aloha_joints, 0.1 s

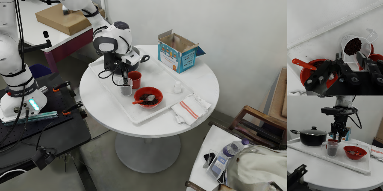R joints -9 18 -4 -138 11 157 0, 484 -105 124, 2 8 -100, 38 92 8, 37. Camera 105 -928 855, 38 62 -69, 85 -52 0
[-0.164, 0.311, -0.065, -2.416, 0.198, 2.736, -0.008, 0.44]

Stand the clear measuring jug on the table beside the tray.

[-0.186, 0.328, -0.048, -2.404, 0.227, 2.753, -0.041, 0.45]
